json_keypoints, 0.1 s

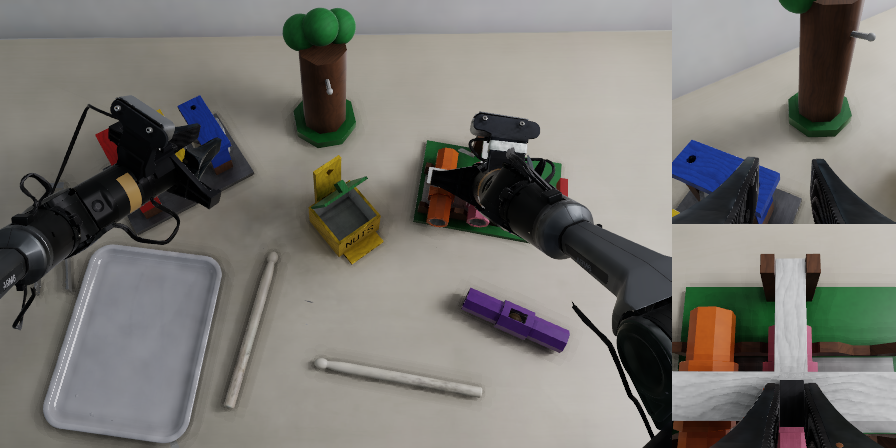R 414 -215 81, 54 -11 -84, -21 -98 0, 12. L 433 177 164, 74 -51 -44, -59 -81 -5, 27. Camera -2 1 856, 41 0 -91, 0 -100 0
{"right": {"points": [349.8, -201.5, 181.0, 417.5, -199.4, 80.6, 410.9, -230.8, 80.6]}, "left": {"points": [343.8, 238.4, 216.2, 418.8, 158.0, 162.6, 446.6, 196.1, 165.1]}}

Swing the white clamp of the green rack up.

{"right": {"points": [362.4, -203.8, 209.4, 430.0, -203.7, 109.3, 424.3, -231.2, 109.3]}, "left": {"points": [343.9, 238.4, 216.2, 418.6, 157.6, 162.6, 446.9, 196.4, 165.2]}}
